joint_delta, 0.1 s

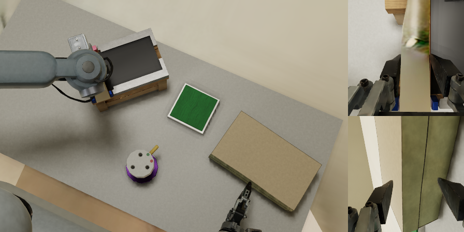R joints -93 50 1 85 135 19 -30, 319 -324 97, 91 -1 -42, -42 1 -91, 59. L joints 16 -49 53 -95 -131 -17 -75, 434 203 152, 21 20 -96, 69 -72 0, 37. Camera 140 -180 1380, 22 10 -97, 41 -91 0

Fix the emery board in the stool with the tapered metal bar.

R500500500500500500500501 L477502527503481492512463
